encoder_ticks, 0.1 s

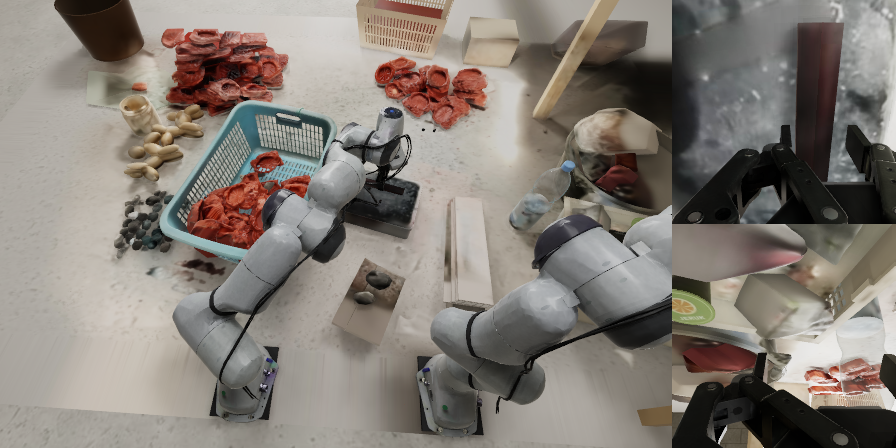R joints -36 3 -28 -123 58 129 -106, 375 -787 279, 69 3 -72, -5 100 -1, 88. L joints -39 58 15 -56 -15 113 80, 672 -109 96, 0 -2 -100, 96 -28 1, 48. Camera -199 13 1167, 53 4 -85, 6 -100 -1
1643,2084,1725,645,2705,3512,846,88,1601,2708,2217,1411,1877,3339,2954,48

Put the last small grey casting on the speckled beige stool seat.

1643,2084,1725,645,2705,3512,846,88,1605,2663,2221,1408,1884,3291,2961,49
